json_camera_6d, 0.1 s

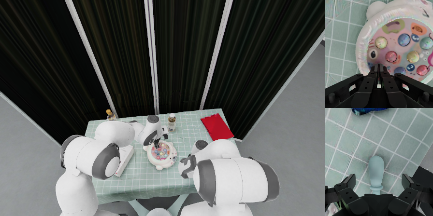R 220 408 1066, 4 66 75, 49 65 -59, 85. L -46 270 1154, 2 64 77, 27 74 -62, 1. Camera 1130, -3 -64 -77
{"right": {"position": [0.220, 0.408, 1.066], "rotation": [0.872, -0.392, 0.294, 0.489, 0.645, -0.587], "gripper": 0.085}, "left": {"position": [-0.046, 0.270, 1.154], "rotation": [0.964, -0.218, 0.156, 0.267, 0.740, -0.617], "gripper": 0.001}}

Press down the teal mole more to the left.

{"right": {"position": [0.220, 0.412, 1.079], "rotation": [0.871, -0.392, 0.296, 0.490, 0.654, -0.577], "gripper": 0.085}, "left": {"position": [-0.050, 0.280, 1.156], "rotation": [0.968, -0.211, 0.138, 0.250, 0.735, -0.630], "gripper": 0.000}}
